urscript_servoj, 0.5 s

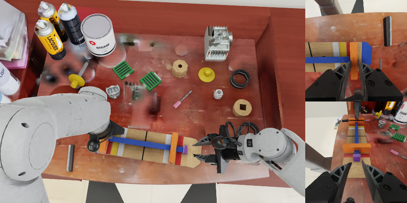R joints -147 9 120 -118 49 5 43, 306 -141 69, 7 73 -68, 100 -10 -1, 34. L joints 128 89 -98 -117 1 -25 -5, 338 160 60, 1 0 -100, 10 99 0, 19. Camera 103 -12 972, 38 2 -93, 6 -100 0
servoj([-2.5582, 0.1600, 2.0908, -2.0598, 0.8634, 0.0824, 0.7428]) # right
rq_move(149) # right
servoj([2.2289, 1.5502, -1.7033, -2.0427, 0.0088, -0.4437, -0.0881]) # left
rq_move(197) # left

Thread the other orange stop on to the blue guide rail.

servoj([2.2282, 1.5603, -1.7167, -2.0443, -0.0118, -0.4406, -0.0977]) # left
